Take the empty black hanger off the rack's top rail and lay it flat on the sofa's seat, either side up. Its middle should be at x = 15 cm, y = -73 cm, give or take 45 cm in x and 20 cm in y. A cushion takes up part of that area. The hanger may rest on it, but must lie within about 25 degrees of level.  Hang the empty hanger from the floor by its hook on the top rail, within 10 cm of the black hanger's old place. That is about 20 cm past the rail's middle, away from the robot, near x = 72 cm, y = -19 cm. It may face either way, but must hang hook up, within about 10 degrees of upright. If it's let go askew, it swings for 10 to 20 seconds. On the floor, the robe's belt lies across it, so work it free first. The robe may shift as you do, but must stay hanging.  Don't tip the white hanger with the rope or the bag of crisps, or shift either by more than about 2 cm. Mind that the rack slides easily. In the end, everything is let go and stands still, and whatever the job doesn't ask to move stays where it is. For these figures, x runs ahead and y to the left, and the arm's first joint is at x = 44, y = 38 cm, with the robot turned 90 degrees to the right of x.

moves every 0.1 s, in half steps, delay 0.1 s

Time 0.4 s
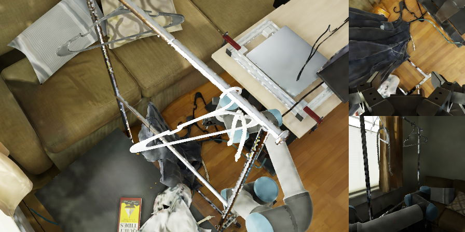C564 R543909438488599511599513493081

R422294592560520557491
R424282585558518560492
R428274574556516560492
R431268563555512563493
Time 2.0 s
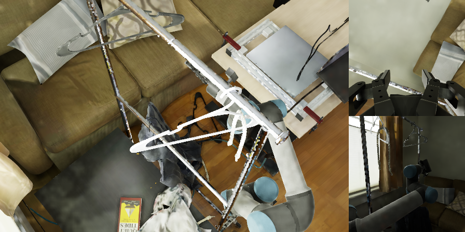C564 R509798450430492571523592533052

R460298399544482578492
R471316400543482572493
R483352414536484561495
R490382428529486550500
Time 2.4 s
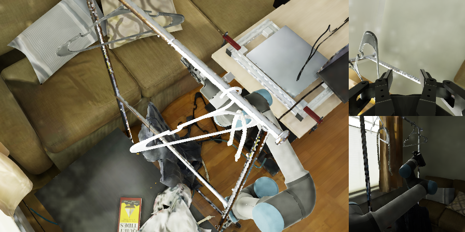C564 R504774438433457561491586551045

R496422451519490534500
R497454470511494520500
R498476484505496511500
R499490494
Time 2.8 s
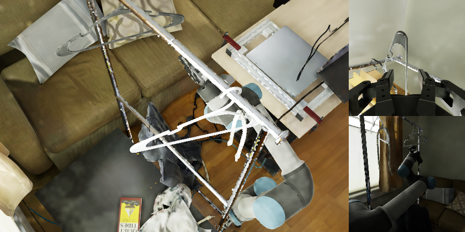C564 R504765432438443554478579557043

R498496499
hold
hold
hold
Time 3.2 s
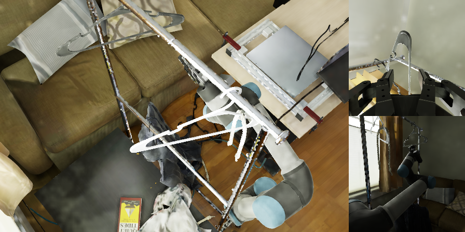C564 R504764432438443554477579557043

R499502502
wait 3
R482488517500500498490
R467476533500500498490
R444456555498500499488
R426442574
R419434580498502499494
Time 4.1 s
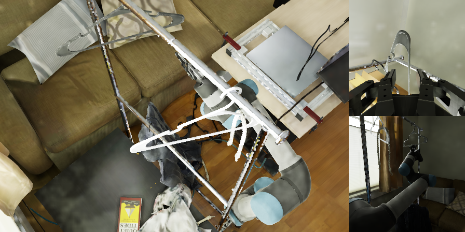C564 R499760436438443554477579557033

R416434583
R423440573
R432446565
R443454553500500498495
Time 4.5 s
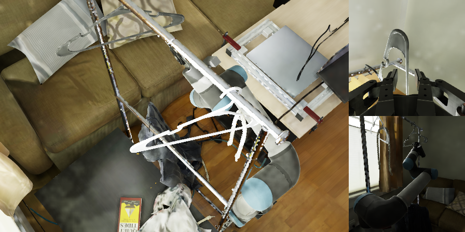C564 R489752446438444555478580556030

R450460546500500498495
R465472532500500498470
R476482520500500498470
R486490512500500498473
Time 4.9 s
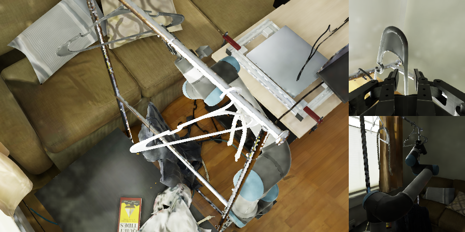C564 R484748451438444555478580556026

R493496506500500500475
R497498503500500500485
R498500500500500500493
R498500500500500500493
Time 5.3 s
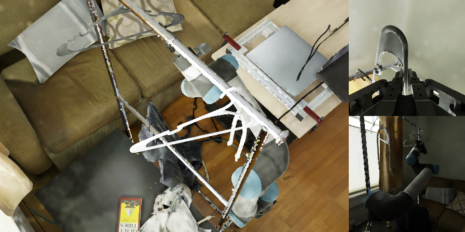C564 R483747451438444555478580556007

R498500500500500500493
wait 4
R501486496498500500493
R502472491496498501493
R495458489494496508493
R490448486491494515493
R504456493490490519493
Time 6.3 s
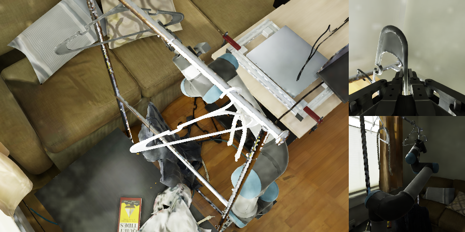C564 R483744450438444555476580554007

R523468500489490523493
R545488514491490521493
R564506523492490516493
R580522531495492512493
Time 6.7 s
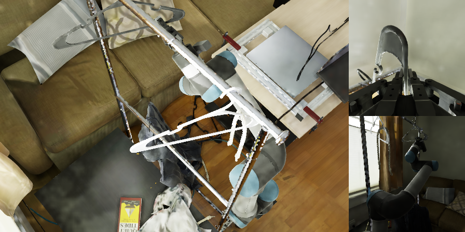C564 R486741451441441555467580550007

R591534535498494507493
R589536533499496504493
R582536529
R559528520
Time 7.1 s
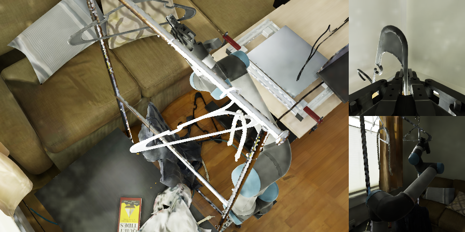C564 R496744455441440554463580548007

R540518513
R524510506
R513506501
R508502500
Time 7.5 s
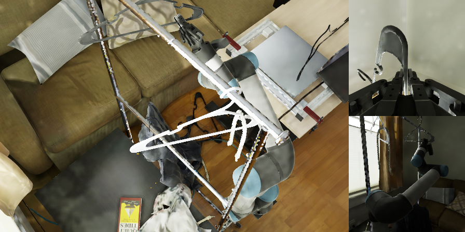C564 R500746457442440554463579548007

R506502499
R503502497
R503502497
R503500497
R503500497
R503500497
R503500497
R503500497
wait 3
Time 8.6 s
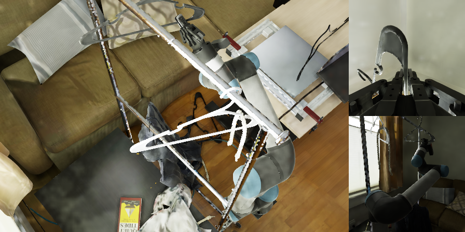C564 R501746457442440554463579548007

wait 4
R510518522495498497493
R519536545491498496493
R537566581484498492493
R553592613477500489493
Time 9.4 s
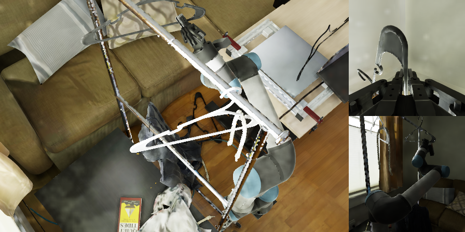C564 R502749460440442555463581546007

R566612638472500488493
R574628655470500487493
R572636665467500485493
R568642673465500484493
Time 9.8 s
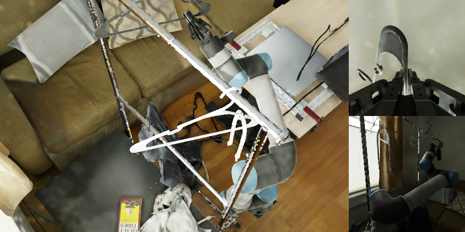C564 R510763477438452561468587536007

R558652673463502483493
R550660675461502483493
R538674668459502484493
R530684660457502484493
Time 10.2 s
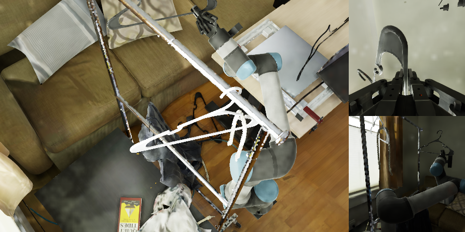C564 R516780497435466568474594523007

R514696645454500483493
R500706632452500483493
R483716612452500481493
R469724597452500481493
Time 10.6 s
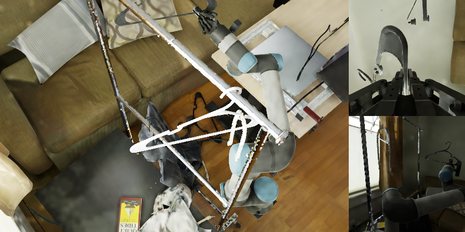C564 R518803514434484573481598505007

R454728580453498479493
R440730566453498477493
R431730563453498477493
R426730560453498477493
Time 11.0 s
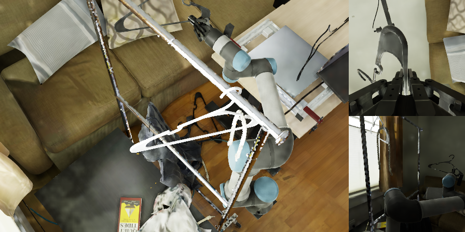C564 R513830523433504574490598485007

R424728566453500479493
R421726571451500479493
R420726574452500481493
R420724576452500481493
